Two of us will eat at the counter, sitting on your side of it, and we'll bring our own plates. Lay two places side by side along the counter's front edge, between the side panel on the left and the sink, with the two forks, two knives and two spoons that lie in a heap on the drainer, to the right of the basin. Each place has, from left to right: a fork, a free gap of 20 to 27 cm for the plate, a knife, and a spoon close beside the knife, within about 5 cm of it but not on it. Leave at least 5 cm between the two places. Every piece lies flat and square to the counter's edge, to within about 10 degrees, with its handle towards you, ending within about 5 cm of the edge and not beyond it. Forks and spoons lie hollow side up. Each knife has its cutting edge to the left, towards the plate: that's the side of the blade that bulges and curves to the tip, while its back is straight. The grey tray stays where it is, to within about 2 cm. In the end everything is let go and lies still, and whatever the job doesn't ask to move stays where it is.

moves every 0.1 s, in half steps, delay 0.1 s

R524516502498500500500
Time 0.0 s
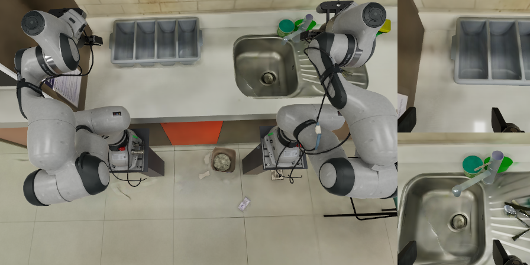C575 R615721413499589546600500502089e606671264 L378721411500589546600499502089e402670263

R548530504494500500500
R566540507492500499500
R562536509492500499500
R560534506494500500500
R562536507494500500500
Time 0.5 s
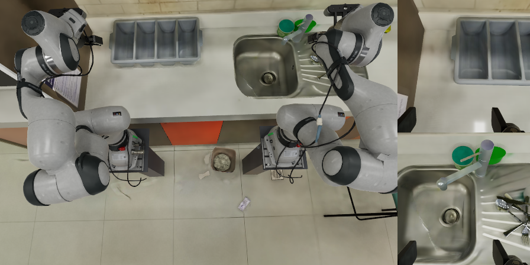C575 R628729414499591541600500502089e606665269 L378721411500589546600499502089e402670263

R562536507494500500500
R562536509492500499500
R562534507492500499500
R562536507494500500500
R560536506494500500500
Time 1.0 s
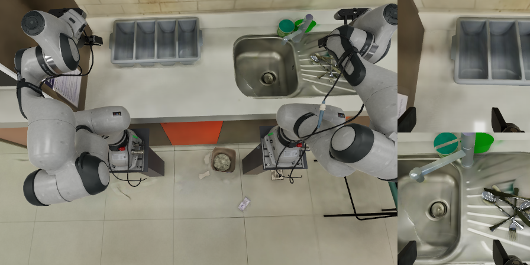C575 R644739415499594535600501502089e608656281 L378721411500589546600499502089e402670263

R560538506494500500500
R562536507492500499500
R560534508492500499500
R560534508492500499500
R560536508494500500500
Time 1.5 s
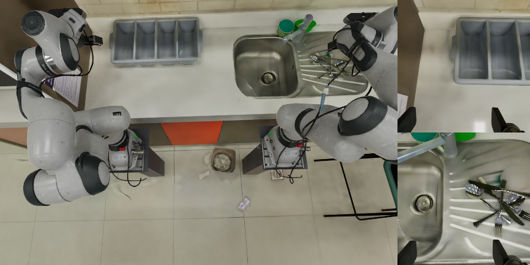C575 R660749416499596529600500501089e613650294 L378721411500589546600499502089e402670263

R560538506494500500500
R558536508494500500500
R557536510494500500500
R559536510494500500500
R536522507
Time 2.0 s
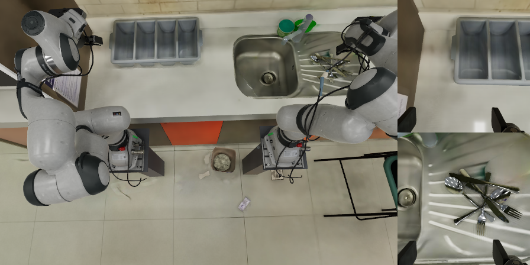C575 R675759417500597523600499501089e617645309 L378721411500589546600499502089e402670263

R530516506496500502500
R530518504
R542524503496500500500
R521514508
R512508507498500500500
